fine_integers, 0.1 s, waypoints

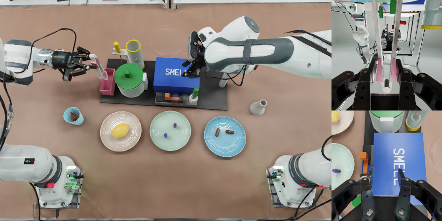R 416 -50 200, 4 54 -84, 100 -7 -1, 46. L 432 339 240, -12 -99 2, 99 -12 -2, 34. Camera -81 26 1034, 34 1 -94, 0 -100 -1
41622,-4960,20007,-19696,-18279,-5779,4636,43179,33899,24040,12728,11487,-13167,3364

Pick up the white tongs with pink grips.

41671,-5009,20011,-19776,-18247,-5720,4696,44576,33721,22991,12394,11622,-12792,0
